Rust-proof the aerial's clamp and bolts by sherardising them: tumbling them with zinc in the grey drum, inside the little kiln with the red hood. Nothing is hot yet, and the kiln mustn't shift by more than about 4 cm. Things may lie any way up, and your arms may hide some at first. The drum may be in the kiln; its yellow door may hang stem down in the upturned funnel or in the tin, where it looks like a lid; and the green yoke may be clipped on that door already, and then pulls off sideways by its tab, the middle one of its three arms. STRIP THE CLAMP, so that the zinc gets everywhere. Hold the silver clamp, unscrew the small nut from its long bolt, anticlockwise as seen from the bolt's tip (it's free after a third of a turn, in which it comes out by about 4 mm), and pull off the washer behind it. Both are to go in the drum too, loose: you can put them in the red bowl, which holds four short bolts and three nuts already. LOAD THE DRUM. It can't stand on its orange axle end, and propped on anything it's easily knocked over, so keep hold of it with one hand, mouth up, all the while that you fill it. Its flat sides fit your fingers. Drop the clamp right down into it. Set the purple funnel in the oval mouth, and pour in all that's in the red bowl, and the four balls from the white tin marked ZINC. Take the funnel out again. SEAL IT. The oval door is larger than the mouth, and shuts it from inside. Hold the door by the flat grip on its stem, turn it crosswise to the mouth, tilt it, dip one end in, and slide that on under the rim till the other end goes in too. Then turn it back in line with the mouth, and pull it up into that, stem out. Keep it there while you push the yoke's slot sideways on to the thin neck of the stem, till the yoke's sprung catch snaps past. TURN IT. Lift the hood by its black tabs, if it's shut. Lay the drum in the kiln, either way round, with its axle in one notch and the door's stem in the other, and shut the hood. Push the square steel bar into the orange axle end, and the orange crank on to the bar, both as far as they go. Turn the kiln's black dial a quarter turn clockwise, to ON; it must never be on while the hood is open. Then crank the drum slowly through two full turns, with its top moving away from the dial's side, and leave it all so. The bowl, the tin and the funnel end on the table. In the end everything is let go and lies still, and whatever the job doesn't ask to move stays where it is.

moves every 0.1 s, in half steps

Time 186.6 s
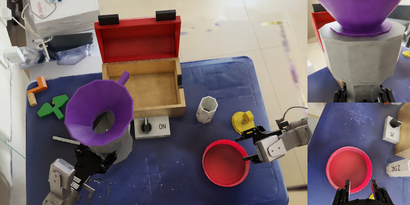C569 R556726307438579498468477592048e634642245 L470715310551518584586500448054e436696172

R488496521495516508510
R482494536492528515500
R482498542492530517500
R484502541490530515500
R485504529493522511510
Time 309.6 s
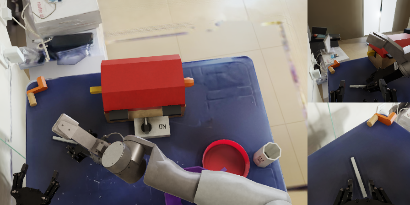C569 R442743316439571536551501586033e558690266 L432711291519510598598500481069e429675150

R493508505
R498504502500500500466
R500500500500500500466
R500500500500500500480
R502500500500500498494
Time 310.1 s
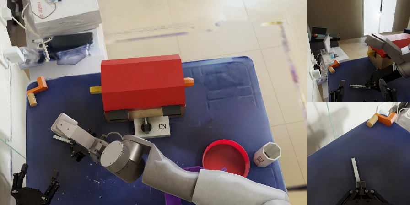C569 R441744317439571536551501586000e557689266 L432711291519510598598500481069e429675150

hold
hold
hold
hold
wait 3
R500500500500498500530
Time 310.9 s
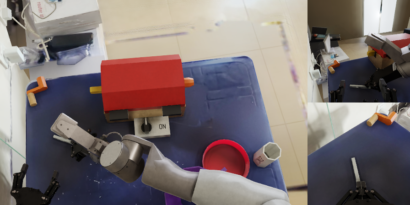C569 R441744317440571535551500586004e556689266 L432711291519509598598500481069e429675150

R500500500500498500530
R500502500500500500522
R502504500500500500505
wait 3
R502504500
R502504500
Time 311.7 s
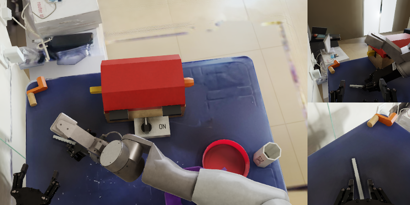C569 R441744317439571535551501586029e556689266 L432711291519509598598500481069e429675150

R500506498
R500508498
R500508498
R500506498
R500506496
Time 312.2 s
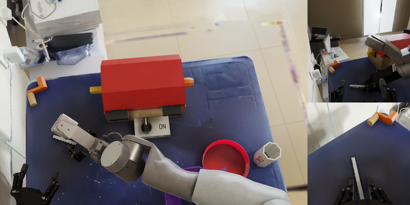C569 R441745317439571535551500586029e557689266 L432711291519509598598500481069e429675150

R500508496
R500508496
R500506496e501494506
R502506496e501494506
R500500500500500500500
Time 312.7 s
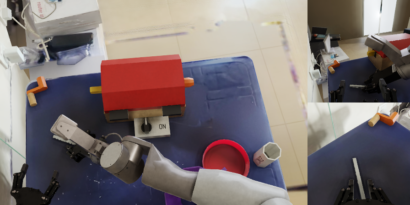C569 R440745316439571535550501586029e556689267 L432711291519509598598500481069e429675150

R500500500
hold
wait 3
R500500500500500500470
R500500500500500500470
R500500500500500500484
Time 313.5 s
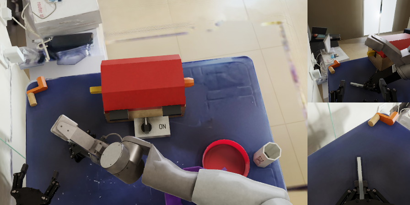C569 R440745316439570535551501586007e557689267 L432711291519509598598500481069e429675150

R500500500500500500493
R500498500500500500494
R500498500500500500494
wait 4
R500488500
R500476502
R528460501502500502494
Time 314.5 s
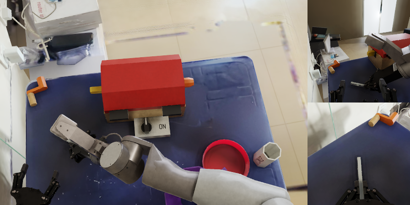C569 R441742316439571535550501586007e559689267 L432711291519509598598500481069e429675150

R556450500504502504494
R572464499503502506494
R571478497503502506494
R573484497504502504494
R543490496
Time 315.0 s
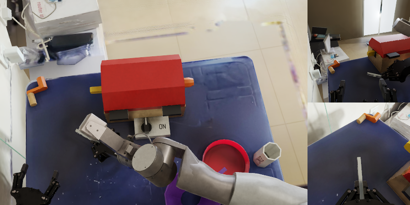C569 R458735315437567538552500586007e577690265 L432711291519509598598500481069e429675150

R542488498502502504494
R557482496503502506494
R573484497504502504494
R545492496
R544488498502502504494
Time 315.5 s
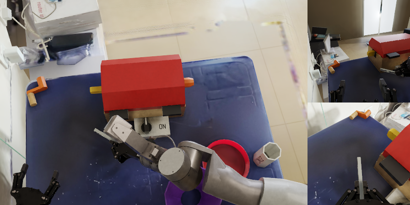C569 R471732314435564541553500585007e590688261 L432711291519509598598500481069e429675150

R557482496503502506494
R573484497504502504494
R545490496e541492474
R544490498504502502494e539490472
R557484496504502504494
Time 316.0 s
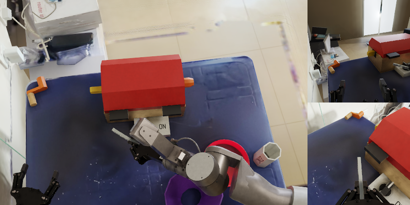C569 R485729313433561543554500584007e603684255 L432711291519509598598500481069e429675150

R573486497504502504494
R546490499
R547492497
R557482496502500504494
R572482499506502505494
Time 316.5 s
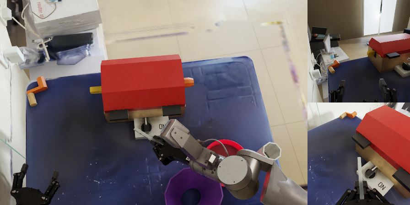C569 R500725313432557545555500584007e617675249 L432711291519509598598500481069e429675150

R549492497
R547494495502502502494
R557484496503502506494e542456466
R573486497
R547494497
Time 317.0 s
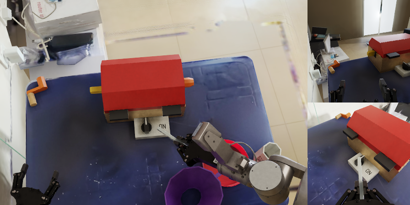C569 R514722312431554548556499583007e628663242 L432711291519509598598500481069e429675150

R547492497502502502494
R559484494503502506494
R575488495504502502494
R547494497
R547492497502500500494
